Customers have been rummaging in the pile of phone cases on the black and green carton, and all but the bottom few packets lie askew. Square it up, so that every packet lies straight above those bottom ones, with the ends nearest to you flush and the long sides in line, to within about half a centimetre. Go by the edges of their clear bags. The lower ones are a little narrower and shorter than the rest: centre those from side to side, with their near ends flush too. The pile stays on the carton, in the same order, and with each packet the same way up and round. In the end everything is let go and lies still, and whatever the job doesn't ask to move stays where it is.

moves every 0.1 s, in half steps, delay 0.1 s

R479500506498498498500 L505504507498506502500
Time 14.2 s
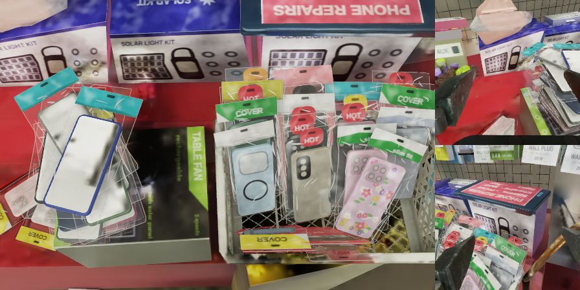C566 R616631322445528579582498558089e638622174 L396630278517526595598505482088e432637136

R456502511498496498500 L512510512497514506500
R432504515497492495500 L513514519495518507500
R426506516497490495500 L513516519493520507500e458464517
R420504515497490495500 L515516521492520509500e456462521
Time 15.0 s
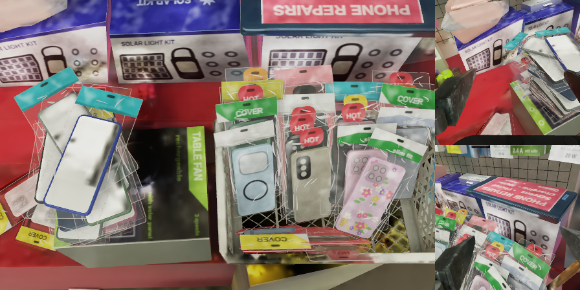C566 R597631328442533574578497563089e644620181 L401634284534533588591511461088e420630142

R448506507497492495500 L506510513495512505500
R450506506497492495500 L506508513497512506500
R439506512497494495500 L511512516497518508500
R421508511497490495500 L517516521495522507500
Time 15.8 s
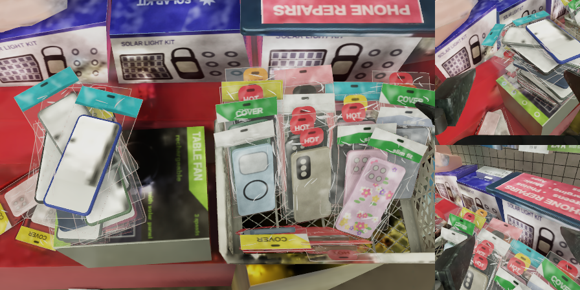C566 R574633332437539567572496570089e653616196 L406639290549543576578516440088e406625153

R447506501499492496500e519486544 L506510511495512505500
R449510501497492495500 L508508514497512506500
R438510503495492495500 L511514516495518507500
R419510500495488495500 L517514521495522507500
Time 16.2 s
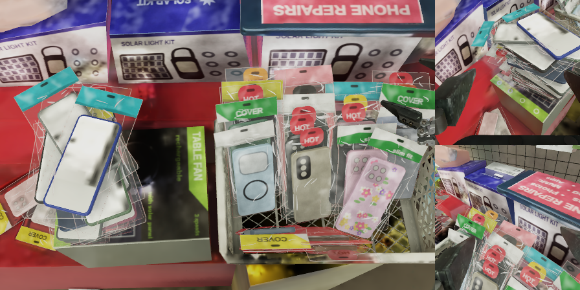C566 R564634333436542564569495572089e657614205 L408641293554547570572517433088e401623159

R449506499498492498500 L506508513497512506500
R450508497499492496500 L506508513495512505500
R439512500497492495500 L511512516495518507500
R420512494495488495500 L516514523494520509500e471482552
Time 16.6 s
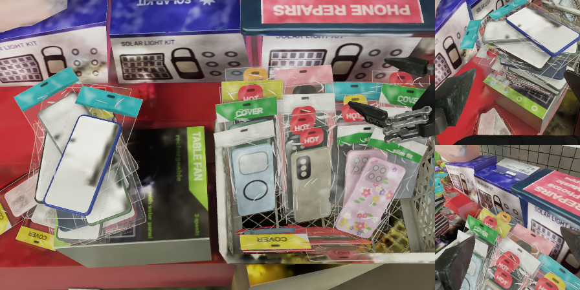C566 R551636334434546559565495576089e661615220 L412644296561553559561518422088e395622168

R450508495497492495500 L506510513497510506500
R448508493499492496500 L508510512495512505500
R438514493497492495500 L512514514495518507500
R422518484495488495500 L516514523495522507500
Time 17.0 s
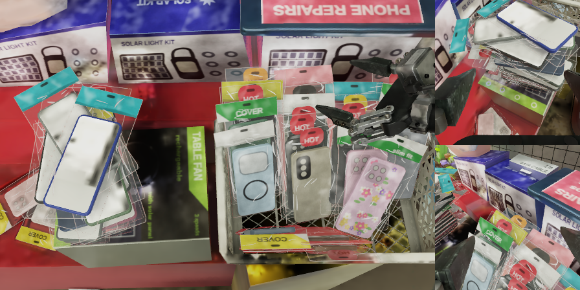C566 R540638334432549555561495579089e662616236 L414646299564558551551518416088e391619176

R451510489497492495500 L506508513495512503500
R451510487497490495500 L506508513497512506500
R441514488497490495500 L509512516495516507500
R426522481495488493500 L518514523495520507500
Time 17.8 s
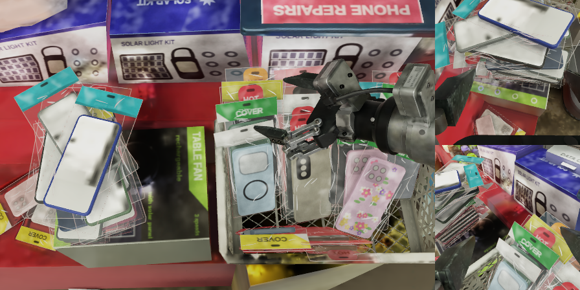C566 R519644329430555545551496586089e657615264 L418651305568566533531515406088e385619194

R456512486499492496500e473466550 L506508511495514505500
R456514484499492496500e472460546 L504508513493516507500e501428543
R447518481497492493500 L505512517492518511500e503418555
R433522476495490493500 L505514519492518513500
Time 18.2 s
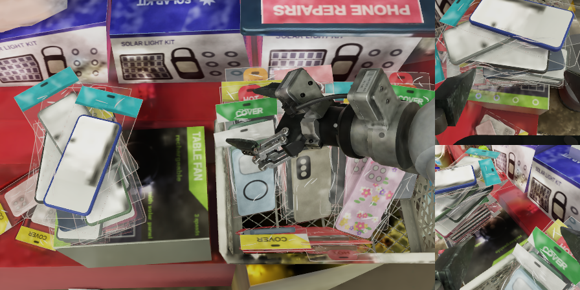C566 R508647326429559539546497589089e651609276 L423653308569569523518514403088e384611203

R458512485499492496500 L502510513495510505500
R458516485497492495500e463458538 L504512511495512505500
R447522479495492495500e447446548 L507514516495518507500
R437524475497490491500 L513514520494520511500
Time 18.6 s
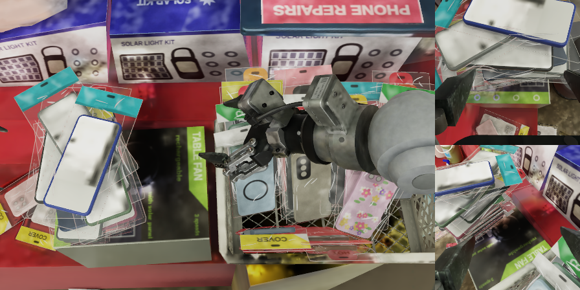C566 R496651321429563532540498592089e641601288 L425655312567573511504510401088e386597214

R460514485499492494500 L502512511495510507500
R458514483499492496500 L504514511495510505500
R447520479497492495500e437452536 L507516516495516507500
R440524471495490495500e426442538 L511514518494520509500e557416583
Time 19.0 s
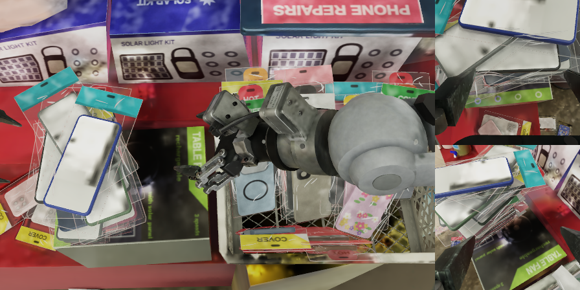C566 R486654317430566527534499594089e630594297 L427657315564577501493508401088e391586225

R462516485499494494500 L500514510494512509500e545440557
R470512489499494496500 L493512507494508509500
R470510489498494498500 L501510508495508505500
R470512489498496498500e458466511 L501508508497508506500
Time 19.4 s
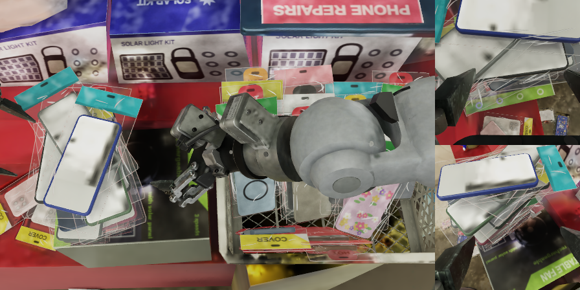C566 R478658313430568522529500596089e619587302 L430660317561579492483504402088e400573238

R474510487498496498500e461460505 L497508506497506506500
R483508493 L497508504497506504500e544470538
R486506498498498498500 L497506504497506504500
R489504496 L494506501497504506500
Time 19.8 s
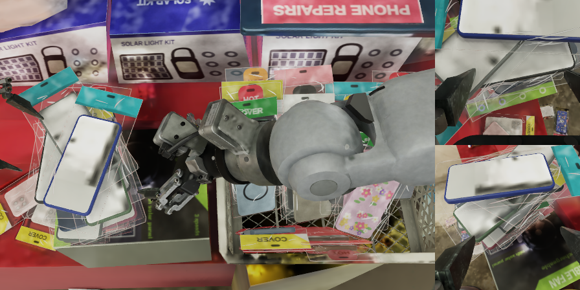C566 R473659310431570519527500596089e613582304 L431661319558580489477503403088e409566247

R489504496e478476498 L496502501e514492513
R489506496500498498500e478472496 L500502502498504502500e509496508
R490504498 L500502502
R490502498500498498500 L500502502496504501500
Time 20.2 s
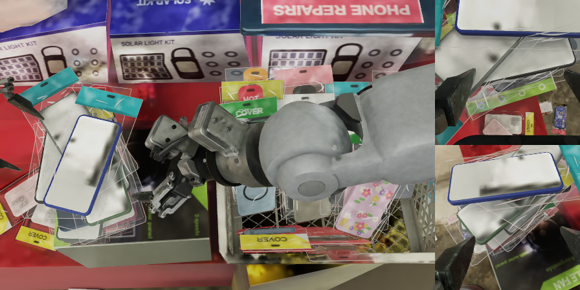C566 R471660309431570518526501597089e609579304 L431661320556582487476502403088e414564250

R494502499 L498502502
Le496504499
Le492506497
Le491506494
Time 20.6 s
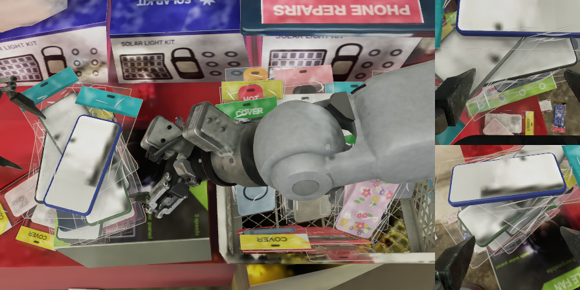C566 R470661309432571517525501597089e607578305 L431662320555582486475501403088e415563251

Le491506494
Le491506494
Le491506494
R479514502 L511512496500500500500
R459526505 L520526489
R456524507 L529522485e477512482
R464516508 L533512485e468514476
R474506510 L535500496
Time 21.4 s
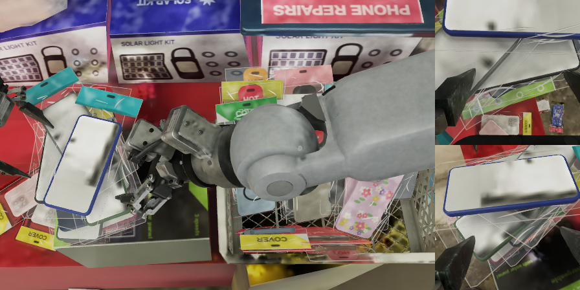C566 R464664310432571517525501597089e600579308 L433666318554583486475499403088e414563251

R479500506 L529496497
R487496504 L513496496e484510489
R493492503e495486493 L510492500e478516486
R496488510500492502500e506486491 L510490500501494496500
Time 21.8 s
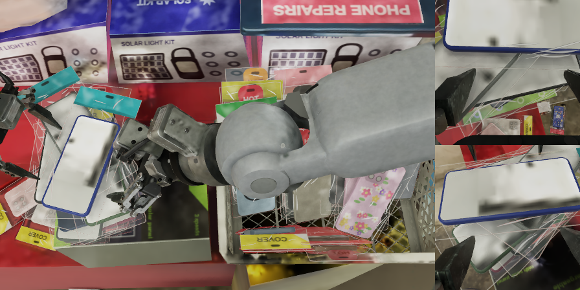C566 R461665311432572517525501597089e596579309 L436666317554583486475500403088e411564247

R495486519502484502500 L508492501501486496500
R493488531502476502500 L506494503501476496500
R492490535499470504500 L502496500500470498500
R491494539497470504500 L504496499502468498500e485492449
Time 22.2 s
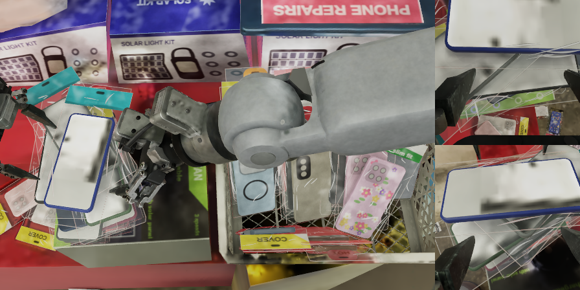C566 R460664313430572506509500600089e598578308 L435665317556583493488500401088e408564242

R491496539500470502500e484492501 L506494499503468496500e485492447
R489496539500470502500e471486501 L509494497501468496500
R487494540502470500500 L506496499500468498500
R485494540502470502500 L508496499502468498500
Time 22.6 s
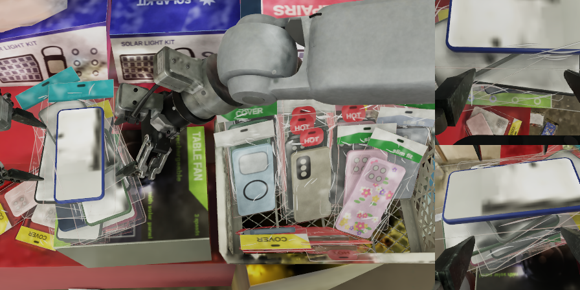C566 R459665319430571491488501599089e596578309 L434665318556583506510500400088e407563234

R482496535500468502500 L507496497502468498500
R482496535500468502500 L509496497501468496500
R479496537500468502500 L511496498500468498500e494498450
R480498535500470502500 L510496500500468498500e494498450
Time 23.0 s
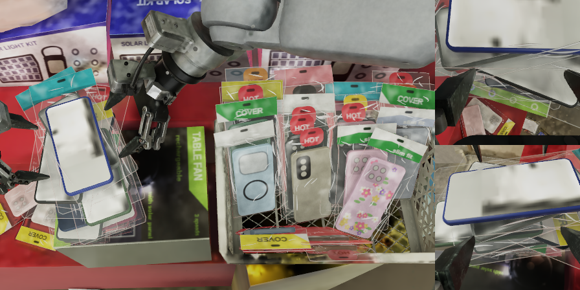C566 R457664326435571473462501592089e586581312 L433665318552582521537501407088e407560224

R480500535500470502500 L512494500502470498500
R481500529500474502500 L512498500502476498500
R480502523500480502500e453542516 L512500500502480498500
R485504514500490502500e480536513 L511502498500490498500
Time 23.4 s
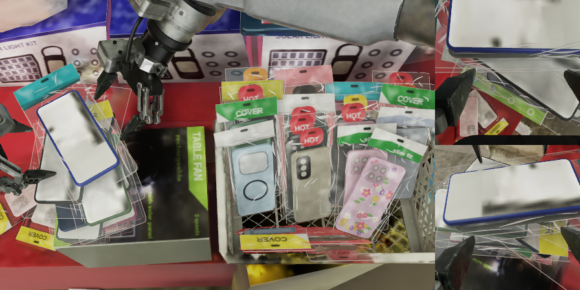C566 R455664332443571460443501582089e574586315 L434665319547582533556501417088e406559216

R487502502 L509504495
R499506504 L499508494503502494500
R508510510 L492512490505502493500
R512512512 L486514487503500492500
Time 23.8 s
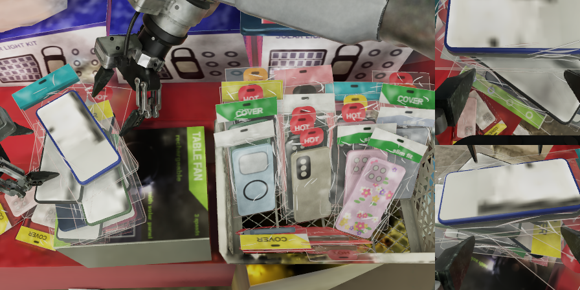C566 R454665334443571458441501581089e572590317 L434666318548581535557501418088e406560214

R510506510 L491504494
R500506502e509518506 L499504504503500496500
R492508497e505520507 L507504509505500495500
R489506492 L507508507505500495500
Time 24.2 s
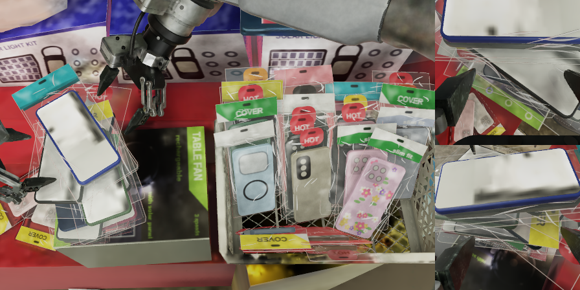C566 R455667335444571458441501581089e573592318 L433668317550579536557501418088e403562213

R492506497 L505508505
R491504494 L507504505
R489502494 L511500508e494508501
R491500494 L511500506e494508501
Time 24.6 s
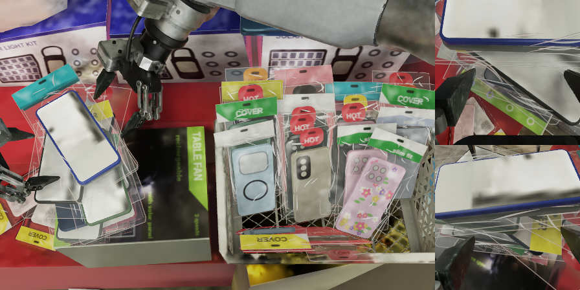C566 R454668334443571458441501581089e573594318 L434669319552577537558501418088e402564213

R495500495e506512503 L508500503
R495498495e506512503 L508498501
R495496493 L508498501
R495496493 L506498501
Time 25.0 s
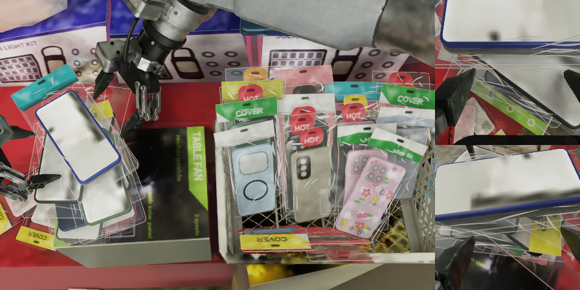C566 R453669334443571458442501581089e573595319 L434669319552577537558501418088e401565213

R495496493 L508498501
R495498493 L508498501
R497498495 L506498501
R497498495 L506498501
R495498495 L506498501
R495498495 L506498501
R497498495 L506498501
R497498495 L506498501
R495498495 L506498501
R495494495 L506496503
R493492495 L505492505
R492490488500506502500 L502490502500508498500
R491488482500514502500 L496490501500516498500
R493488470500524502500 L492492501502526498500
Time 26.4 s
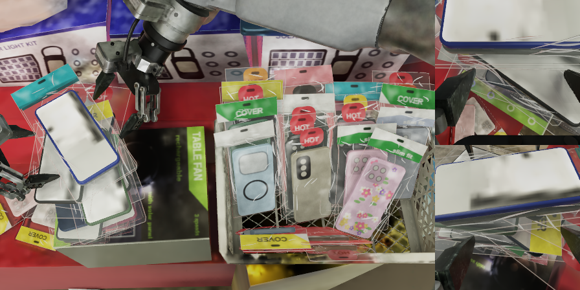C566 R453669334442571460445502583089e575595318 L433669319553577535555501416089e401565215

R492488464502530502500 L490494500502532498500
R493488456502530502500e562498493 L489494502500534498500
R492488454500530502500e552500493 L489494502500534498500
R488488453499530504500 L489496504500534498500e492524547
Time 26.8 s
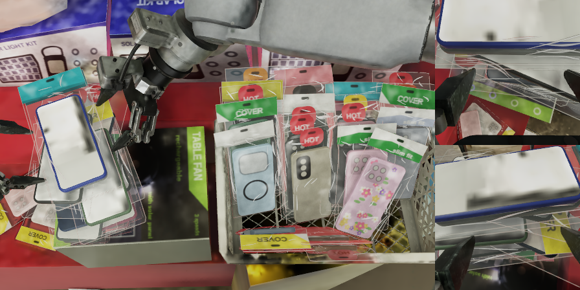C566 R452669330436572474463501593089e585593317 L431668318559577524538501407089e400568221

R488488455502530502500 L491496505500534498500
R488488455502528502500 L493494505500534498500
R486488455501528504500e504468489 L495494505502534498500
R486490463499524504500e494458487 L497496508502528498500
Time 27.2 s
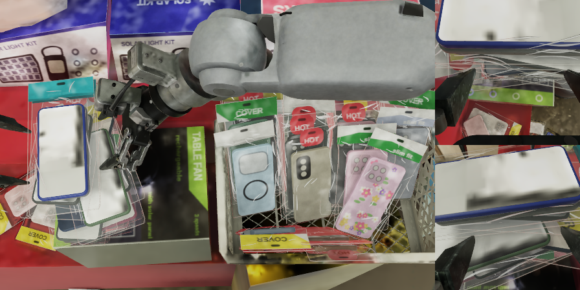C566 R451669322431572492490502600089e591593316 L427668317563577507510500401089e399572232

R489490472504516503500 L500498510500520498500
R488494486504508503500 L504500511500510498500
R490496490e485472491 L507502509
R505504493e496468489 L494508509
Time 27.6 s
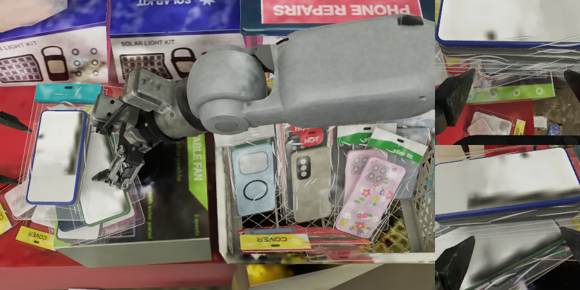C566 R450669319430572501502501600089e591589315 L426669317563577498498499400089e399575239

R521510496 L484512511
R512516500 L492514509
R496518510 L502516502
R484510507e476486500 L512510500
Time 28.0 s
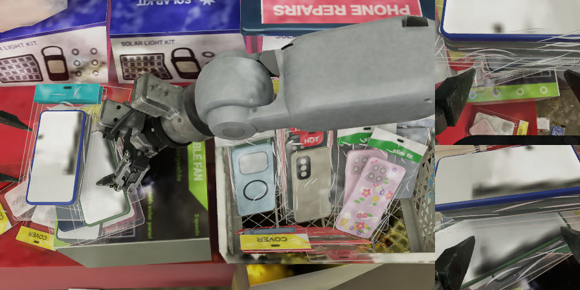C566 R451671318429571500500501600089e591585314 L425671319565576499498501400089e399576241

R485506505e474480496 L515506496
R491496507 L509500497
R493490507 L509494497e495502493
R504488503500492502500 L520492489500492498500e493494470
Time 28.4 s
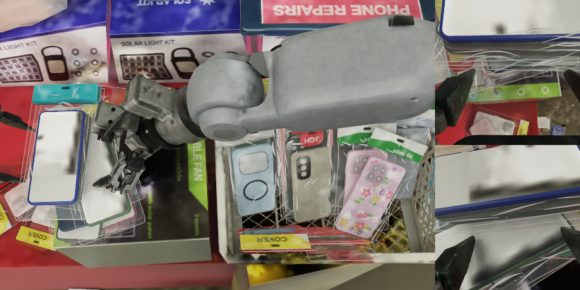C566 R450672318430572500501501600089e588583313 L425672319563577499498500400089e399576240

R514488500502486502500 L530492481500486498500
R527488499502478502500e522484490 L546494467500478498500
R535488496501470504500e522486488 L554496461500470498500
R537490498500468502500 L561496456501468496500
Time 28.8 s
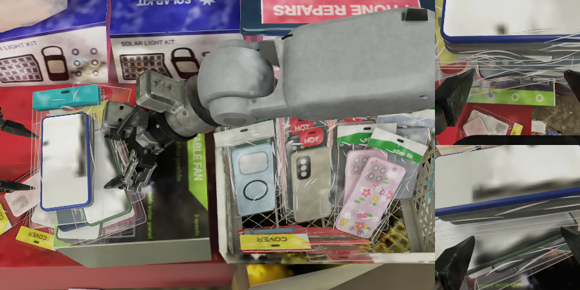C566 R455672316431572490487501599089e590582312 L430672315562578508513500401089e398573230

R537492496500468502500 L563494454501470496500
R527492499502476502500 L556496461501476496500
R520494499502482502500 L548498468502482498500
R506494503501490504500 L530500481500492498500
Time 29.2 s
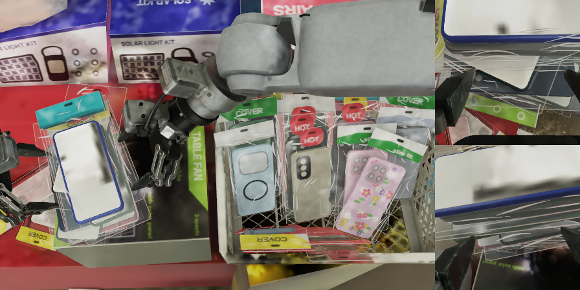C566 R462672314435572476467502594089e593582311 L438672309559577522533501406089e397571213

R497496504 L520504489e494512489
R504504511 L502510490e489520494
R515510517 L488516488
R508516514 L493518495
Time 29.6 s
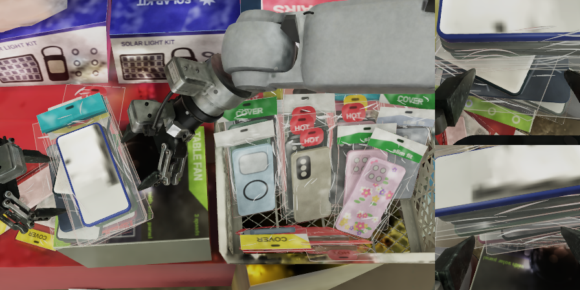C566 R464673315434571474464501593089e594582311 L440673307560577523535501406089e396573210

R495520505 L499520504
R486512500 L509512508
R486506498 L513506504
R490498500 L510498502
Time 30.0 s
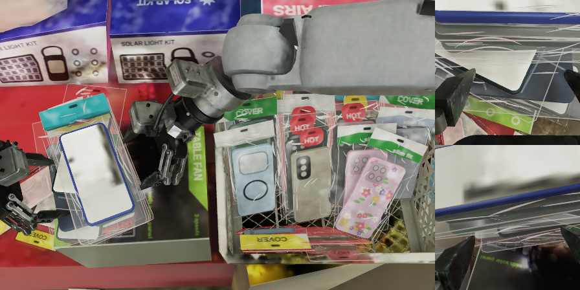C566 R463675316434571474464501593089e594584312 L440676307560577523535501406089e395574211

R492492499 L511492498
R490490500500506502500 L505490507500510498500
R487490502500514502500 L501490516500518498500
R481490503502524502500 L491494531502528498500
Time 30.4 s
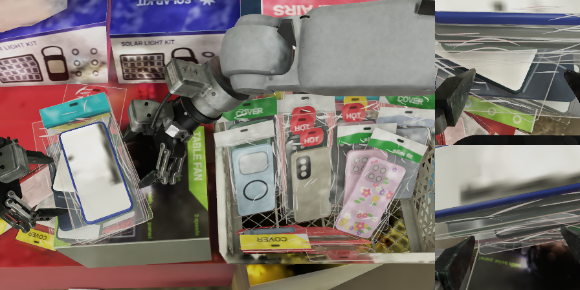C566 R463676316434571476467502594089e593584312 L440676308559577522534500406089e396573212

R477488504502530502500 L485496540500534498500
R475488502502530502500e508508501 L482498546500534498500
R475488504502530502500e501510504 L483498550500534498500
R471488503501530504500 L483498550500534498500
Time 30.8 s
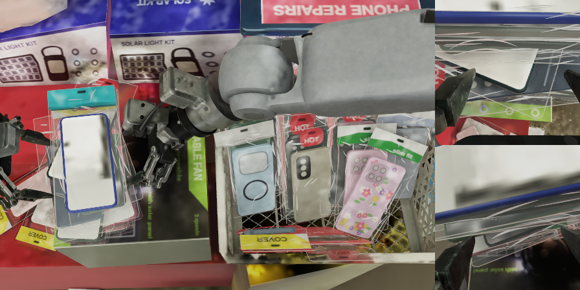C566 R460676319431572493491501600089e595584312 L436675315563577506509500400089e397575231

R471490503501530504500 L485498552502532500500
R474494499500524502500 L486500544502526500500
R484500499500518500500 L482504535500520500500
R492504501502510500500 L484508520500508502500
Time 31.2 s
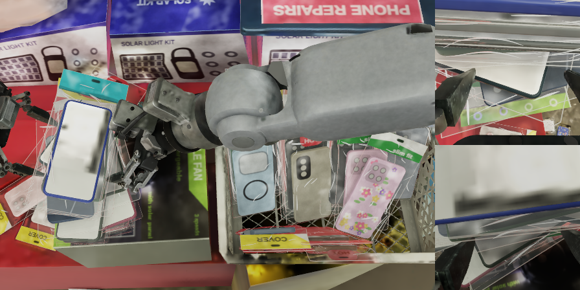C566 R455674321430571508512501599089e592585313 L434675323564576491486500401089e401579248

R498510500 L490510510
R513516498e503494496 L483510505500498500500e490520500
R523520498e511494496 L477514506e487530504
R529522499 L473516505500498498500
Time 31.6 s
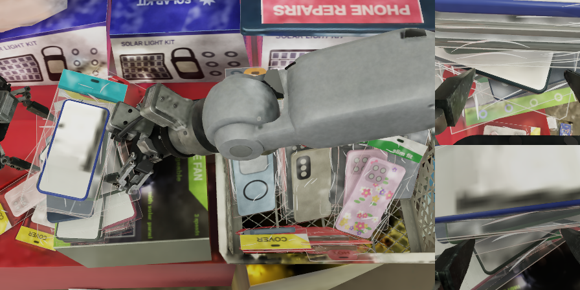C566 R454674321429570510515500599089e591585313 L432676325564576490484501401089e401582251

R522520500 L481510503
R508518503 L492510501498500500500
R499516506 L500512500
R497518506 L504514499498500498500
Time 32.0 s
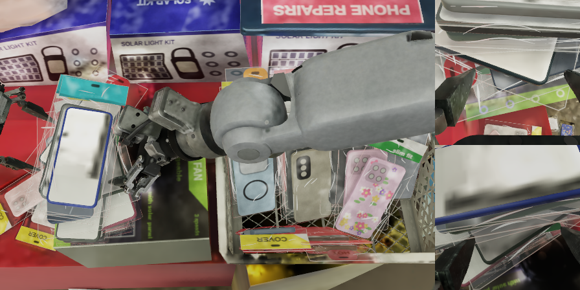C566 R456676320429570510515501599089e593585313 L430678326565575490484501401089e400585252

R499518508 L504512499
R497516508 L505510497
R497514508 L507506495
R497514508 L507506493e493506491
